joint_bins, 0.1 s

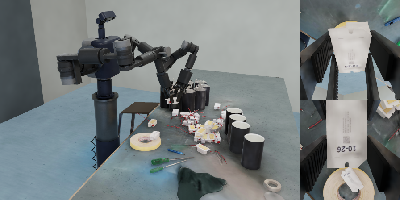R joints 6 84 3 -81 87 77 26, 476 -15 257, 21 25 -95, 77 -64 0, 42. L joints -155 -103 136 -60 -65 106 -111, 504 20 258, -27 -33 -91, 77 -64 0, 42. Camera 958 -1669 885, -33 88 -34, 94 35 0

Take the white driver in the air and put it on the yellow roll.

128 128 128 128 128 128 128 123 128 128 128 128 128 128 128 192
